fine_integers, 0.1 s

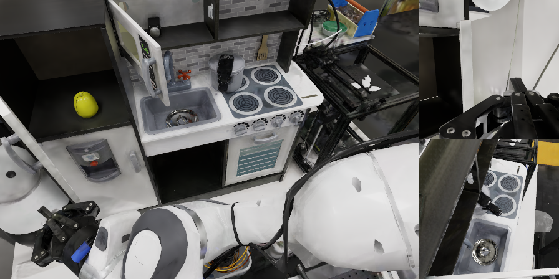R 358 702 685, 76 63 -15, -64 77 2, 0. Camera 66 474 1151, 61 -19 -77, -30 -95 0
35776,70174,68510,-5807,16523,5208,0

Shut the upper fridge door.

40033,70260,67717,-5608,16795,4724,8
